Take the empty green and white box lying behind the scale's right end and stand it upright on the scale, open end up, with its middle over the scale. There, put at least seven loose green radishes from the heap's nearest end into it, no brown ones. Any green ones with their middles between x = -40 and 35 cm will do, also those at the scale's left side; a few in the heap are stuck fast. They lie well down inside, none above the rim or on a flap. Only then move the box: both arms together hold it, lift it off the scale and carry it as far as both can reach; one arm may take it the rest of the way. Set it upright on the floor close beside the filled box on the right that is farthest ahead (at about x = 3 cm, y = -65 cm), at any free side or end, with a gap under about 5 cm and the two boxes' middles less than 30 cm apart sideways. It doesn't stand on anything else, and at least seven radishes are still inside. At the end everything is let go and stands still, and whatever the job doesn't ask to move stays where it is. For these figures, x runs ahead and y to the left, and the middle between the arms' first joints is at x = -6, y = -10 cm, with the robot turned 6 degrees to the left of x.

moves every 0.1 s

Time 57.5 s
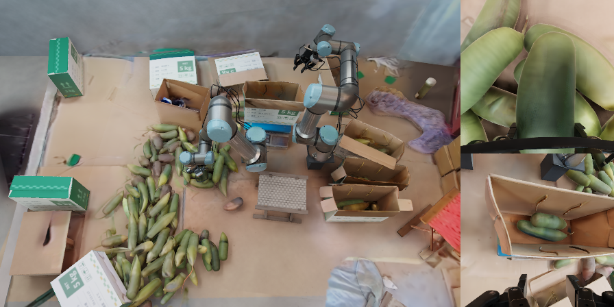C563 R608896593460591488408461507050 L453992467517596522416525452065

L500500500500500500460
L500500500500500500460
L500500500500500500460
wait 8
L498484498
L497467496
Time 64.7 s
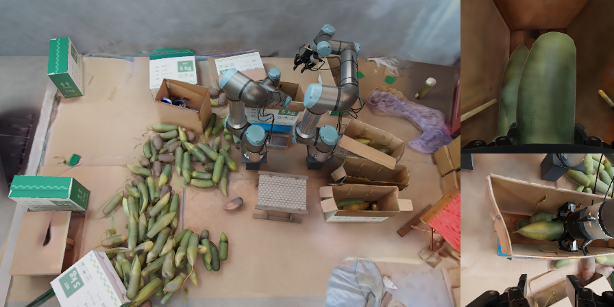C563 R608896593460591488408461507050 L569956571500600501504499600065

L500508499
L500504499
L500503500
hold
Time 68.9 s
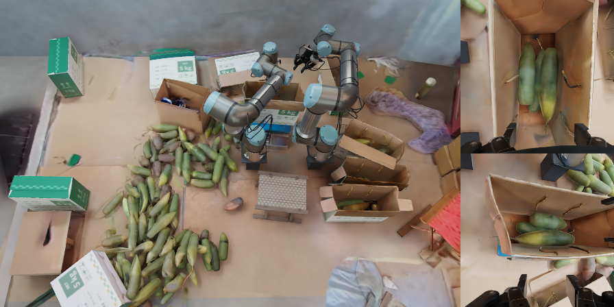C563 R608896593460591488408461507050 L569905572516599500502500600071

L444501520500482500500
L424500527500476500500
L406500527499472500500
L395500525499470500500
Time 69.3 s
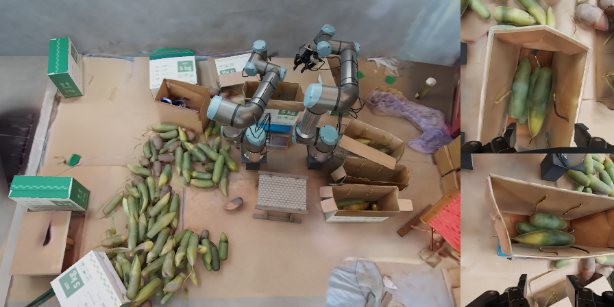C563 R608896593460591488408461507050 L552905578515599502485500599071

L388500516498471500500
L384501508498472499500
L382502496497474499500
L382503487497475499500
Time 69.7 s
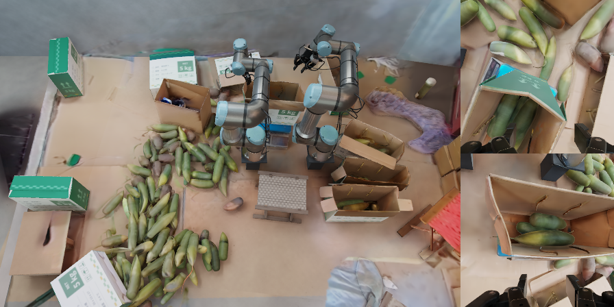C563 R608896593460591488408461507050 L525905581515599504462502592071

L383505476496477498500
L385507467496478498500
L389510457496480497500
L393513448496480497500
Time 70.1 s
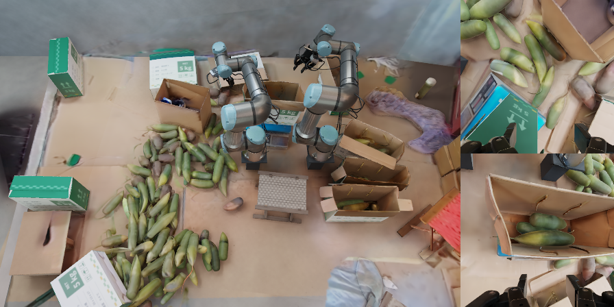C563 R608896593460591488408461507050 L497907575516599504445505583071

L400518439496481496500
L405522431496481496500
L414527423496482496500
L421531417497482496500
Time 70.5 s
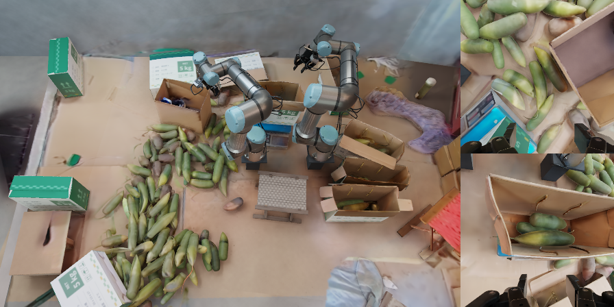C563 R608896593460591488408461507050 L473912560518598503433510573071

L431535411497482496500
L439540405497482495500
L450543401498482495500
L459546398498482495500
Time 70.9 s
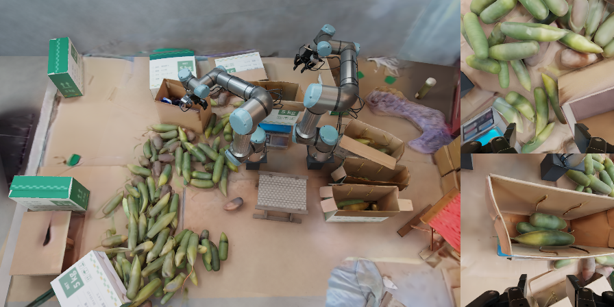C563 R608896593460591488408461507050 L457920538521598504423514562071

L472549395498482495500
L483552394499482495500
L496555394499483495500
L506557395499483495500
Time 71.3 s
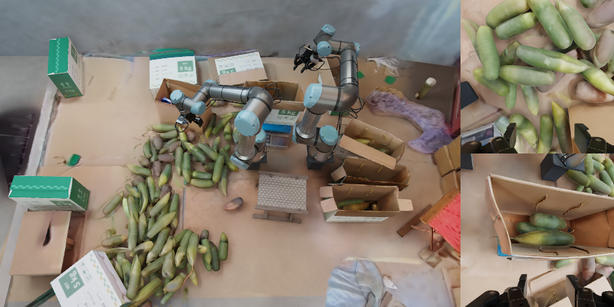C563 R608896593460591488408461507050 L451932513524597506415518550071

L522562402499483495500
L534565408500484495500
L549569419500484495500
L560571428500485496500
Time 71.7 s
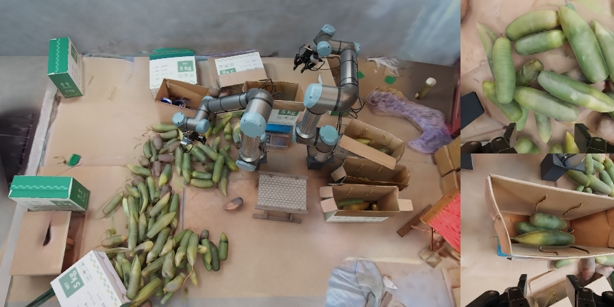C563 R608896593460591488408461507050 L457948490527596509410521538071

L566570437501486496500
L569569444501487496500
L562559454501489497500
L553550462501491497500
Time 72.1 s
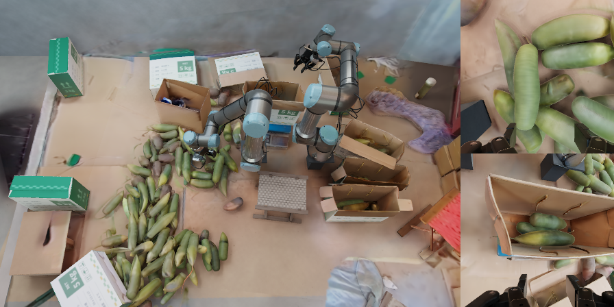C563 R608896593460591488408461507050 L472964476528595513407524528071

L537534474500494498500
L524521484500496499500
L514512492
L507506496
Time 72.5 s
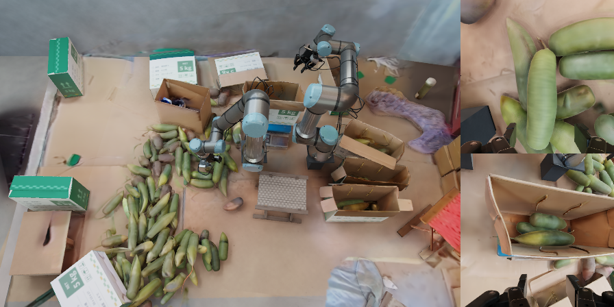C563 R608896593460591488408461507050 L479970471529595514406525524071

L504503498
L502502499
L502501499
hold
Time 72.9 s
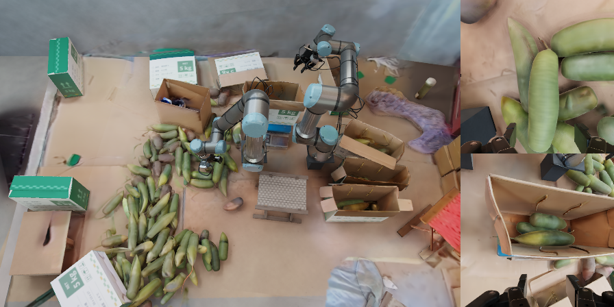C563 R608896593460591488408461507050 L480971470529595514406525523071

hold
hold
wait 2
L502511500501501502509
L505523499501501504509
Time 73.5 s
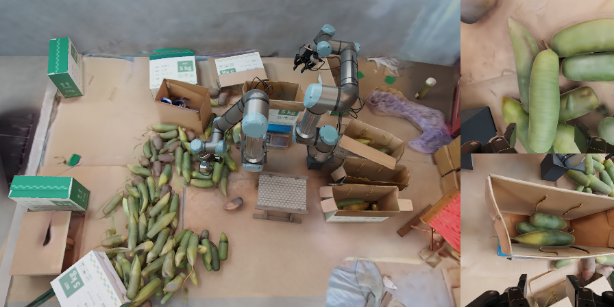C563 R608896593460591488408461507050 L480972470528595514406525524071

L508535498501501505509
L510543499501500506509
L511545500501500505500
L511545502501500504500
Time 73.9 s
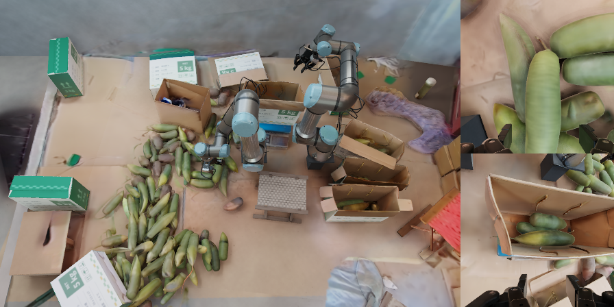C563 R608896593460591488408461507050 L482981470524596515405520524080

L510538503
L508532503
L507526504
L506522504
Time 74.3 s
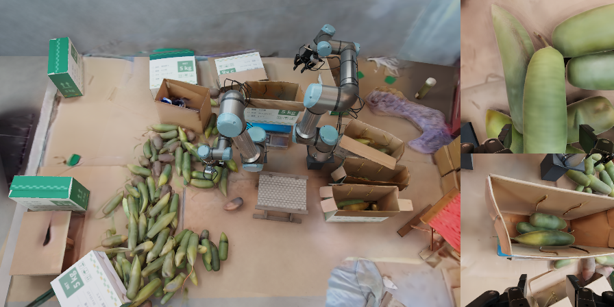C563 R608896593460591488408461507050 L484989470523596515405518524080

L504516503
L503510502
L501506501500500500460
L501503501500500500460
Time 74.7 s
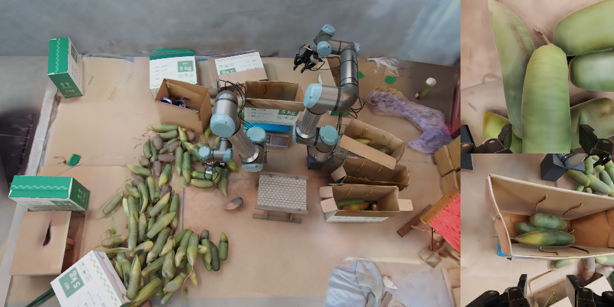C563 R608896593460591488408461507050 L485992471523596515405518524080

L500501501500500500460
hold
L500500500500500500460
L500500500500500500460
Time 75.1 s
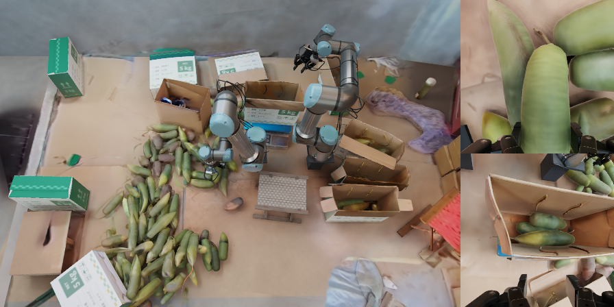C563 R608896593460591488408461507050 L485993471522596515405518524057

L500500500500500500460
L500500500500500500460
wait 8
L498484499
L496467497
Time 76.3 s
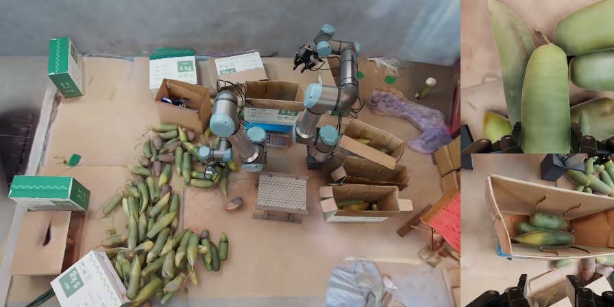C563 R608896593460591488408461507050 L485992471523596515405519524057

L489439498
L482417499500501501490
L465406511499504501490
L450401522498507502490
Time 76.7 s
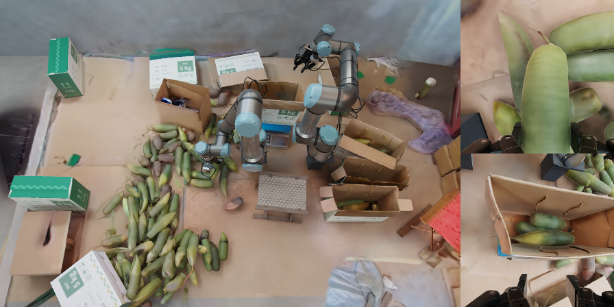C563 R608896593460591488408461507050 L480975471523596515405519525057

L434406538498511503490
L423413549497513503490
L423418564497515504490
L426422576497516504490
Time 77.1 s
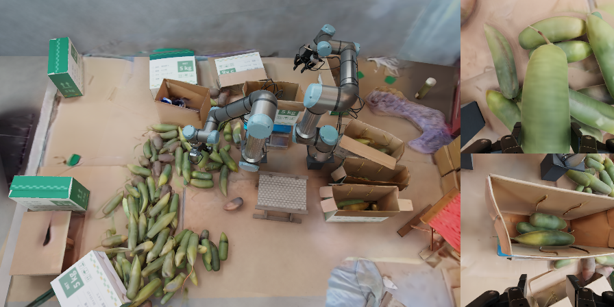C563 R608896593460591488408461507050 L463954482522597511408517535057

L441425590497517504490
L455427600497518505490
L473430608497519505490
L487432613497519505490
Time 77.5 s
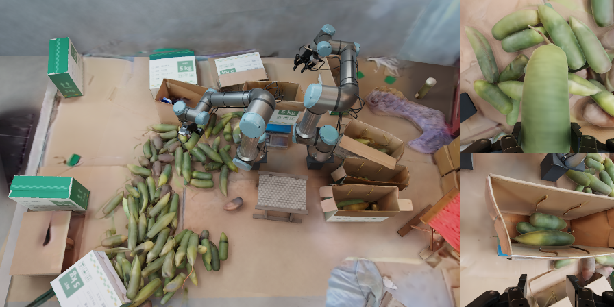C563 R608896593460591488408461507050 L451937506520598505413515548057

L505435616498519506490
L519438617498519506490
L535442615499520506490
L547446613499520506490
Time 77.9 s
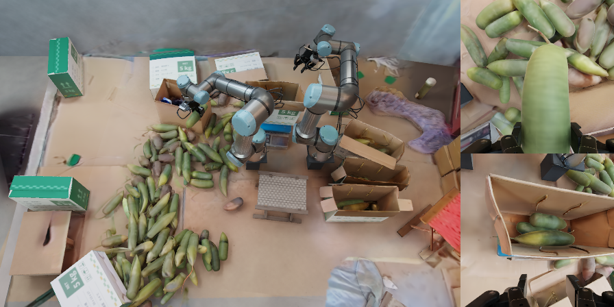C563 R608896593460591488408461507050 L455922533516599500422513561057

L562450607500520506490
L573454602500520506490
L585460593501520506490
L594464586501520507490
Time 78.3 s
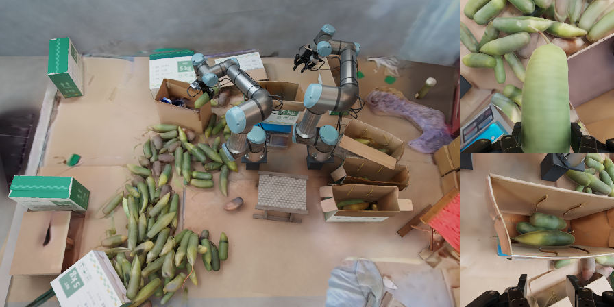C563 R608896593460591488408461507050 L472911558511599497432509573057

L604471576502521507490
L612476567502521506490
L619482555503522506490
L624486545503523505490
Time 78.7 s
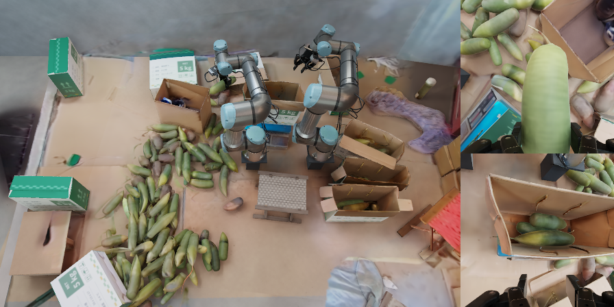C563 R608896593460591488408461507050 L498905575505600498446505584057

L628491531503525505490
L631494520503526504490
L632497506502529503490
L632498494502531502490
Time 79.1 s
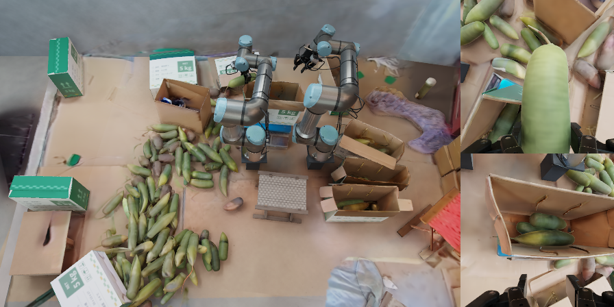C563 R608896593460591488408461507050 L530904581501600499466501594057

L625499482502532501490
L618499474501533501490
L598499473501529501490
L581499474501525500490
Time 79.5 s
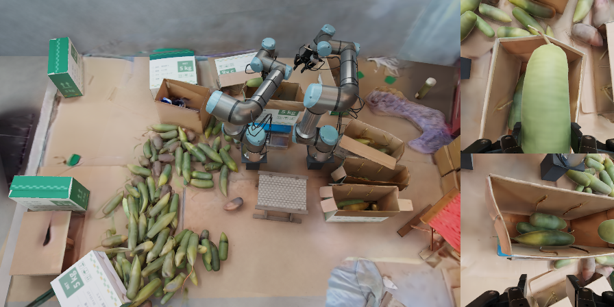C563 R608896593460591488408461507050 L558904576500600500491500600057

L554499481501517500490
L533499488500511500490
L517499493500506500490
L508499497
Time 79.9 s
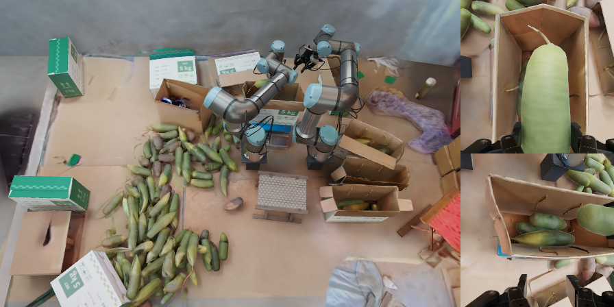C563 R608896593460591488408461507050 L568904572500600500503500600057

L504499498
L502499499
hold
hold
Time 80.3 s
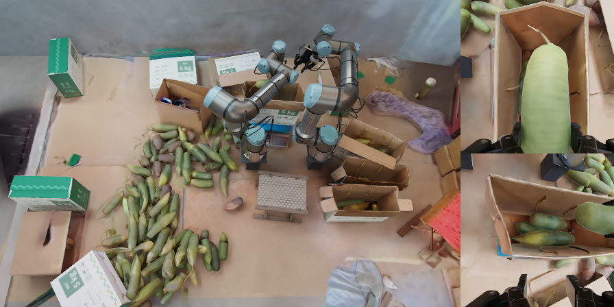C563 R608896593460591488408461507050 L569904571500600500504500600057

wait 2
L499515497496499500490
L499530493492499500490
L499550489487499500490
L499565486484500500490
L500577487486500500490
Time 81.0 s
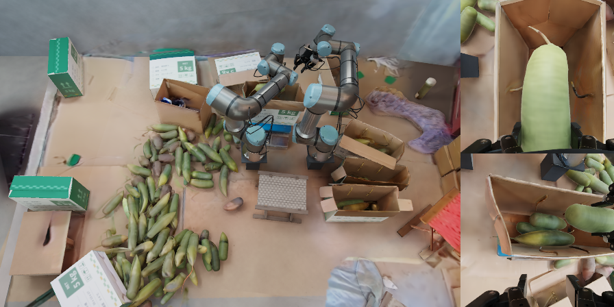C563 R608896593460591488408461507050 L569913569500600491504509600057

L499584490488500500490
L499586493492500500490
L499585495495500501490
L499578497
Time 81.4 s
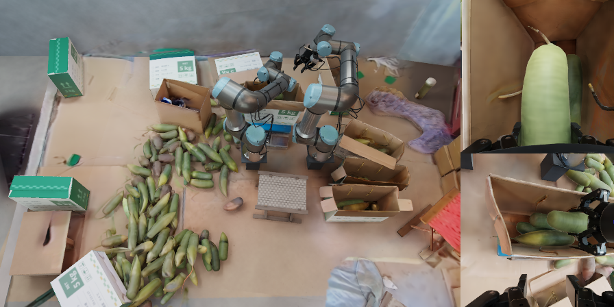C563 R608896593460591488408461507050 L569933568500599484504516599057

L499571498
L499556498
L499544498
L499534499
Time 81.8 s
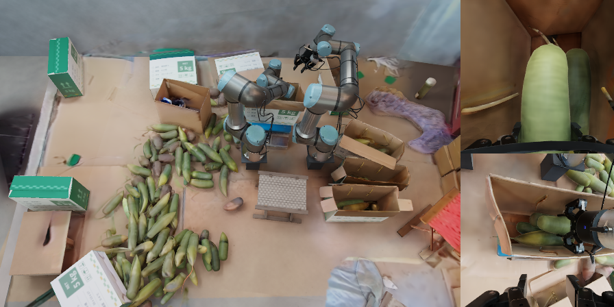C563 R608896593460591488408461507050 L569948568499599483504517598057

L499528499
L499520499
L499514499
L499509499
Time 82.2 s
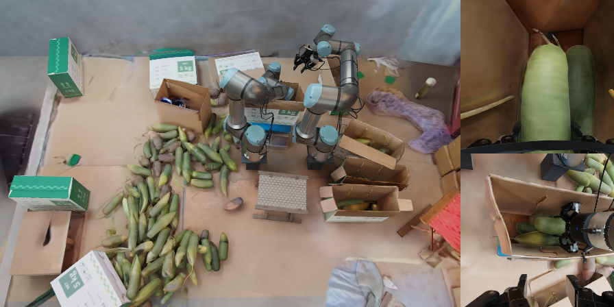C563 R608896593460591488408461507050 L569953567499599483504517598057

L499505499
L499503499
L499502499
hold
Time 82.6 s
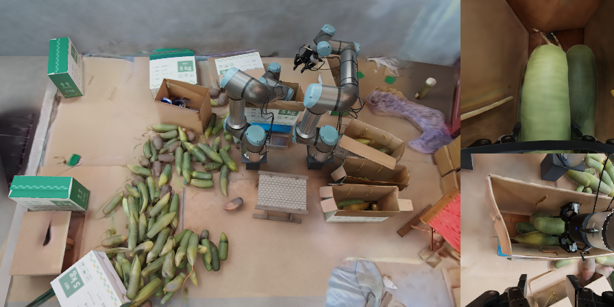C563 R608896593460591488408461507050 L569953567499598483504517598057

hold
hold
hold
L500500500500500500514
L500500500500500500506
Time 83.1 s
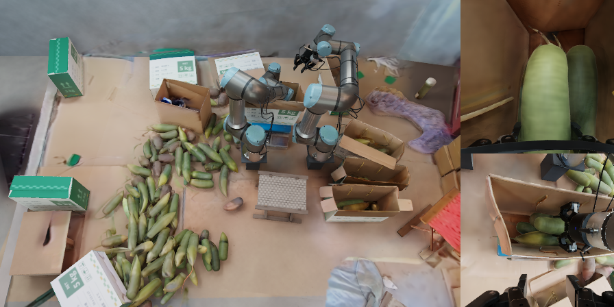C563 R608896593460591488408461507050 L569954567499598483503518598057

L500500500500500500506
L500500500500500500506
L500500500500500499506
hold
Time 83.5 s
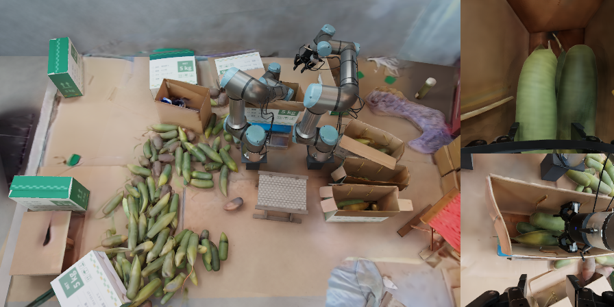C563 R608896593460591488408461507050 L569954567499598482503518598064

L500500500
hold
hold
hold
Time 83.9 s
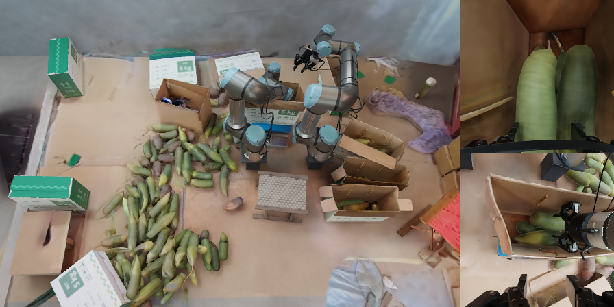C563 R608896593460591488408461507050 L569954567500598483503517598063

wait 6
L500485500
L500470500
L500447500
L501428501
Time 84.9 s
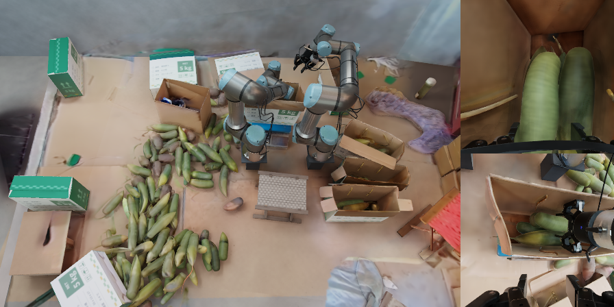C563 R608896593460591488408461507050 L569948567500598482503518598063

L501415502
L501406502502500499500
L501403506506499494500
L501403509511499489500
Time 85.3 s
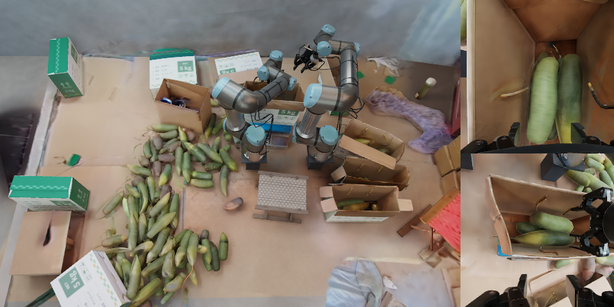C563 R608896593460591488408461507050 L569926568501599484504516599063

L501415511513499486500
L501427511513499486500
L501449508510499489500
L501468505506499493500
